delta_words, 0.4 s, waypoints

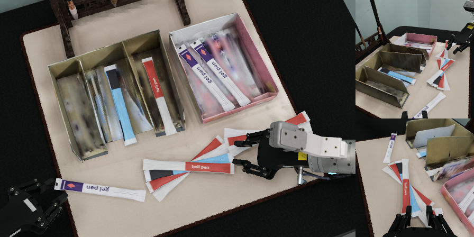R 118 940 255, -84 52 17, 13 -10 99, 28. L -211 878 170, 64 46 61, 69 0 -72, 27. Camera 1000, 0 95 33, 100 0 0

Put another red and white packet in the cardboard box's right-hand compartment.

R right 8 down 5 near 23 tipaway 2 ccw 5 tipleft 1 open 1 L right 0 open 1
